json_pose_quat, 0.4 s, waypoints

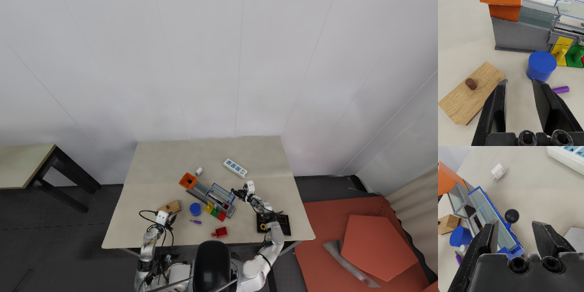R 417 -98 130, 59 66 -48, 42 -75 -51, 37. L 274 245 137, 81 -33 -49, -38 -92 0, 27. Camera -47 -39 1093, 65 4 -76, 3 -100 -3
{"right": {"position": [0.417, -0.098, 0.130], "rotation": [0.342, -0.854, -0.096, -0.381], "gripper": 0.037}, "left": {"position": [0.274, 0.245, 0.137], "rotation": [0.097, 0.846, -0.170, 0.495], "gripper": 0.027}}

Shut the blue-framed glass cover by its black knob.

{"right": {"rotation": [0.344, -0.853, -0.099, -0.381]}, "left": {"position": [0.268, 0.253, 0.136], "rotation": [0.099, 0.848, -0.153, 0.497], "gripper": 0.028}}
